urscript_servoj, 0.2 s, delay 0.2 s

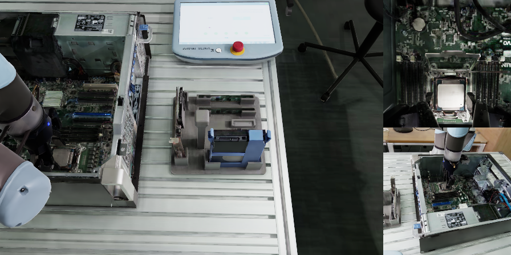R joints 59 -100 143 -133 -90 59, 335 -50 54, -1 1 -100, 100 0 -1, 51. Camera 60 -361 734, 46 2 -89, 2 -100 -1
servoj([1.0227, -1.7423, 2.4872, -2.3194, -1.5755, 1.0282])
rq_move(108)

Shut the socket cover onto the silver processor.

servoj([1.0343, -1.8074, 2.4479, -2.2195, -1.5746, 1.0398])
rq_move(152)
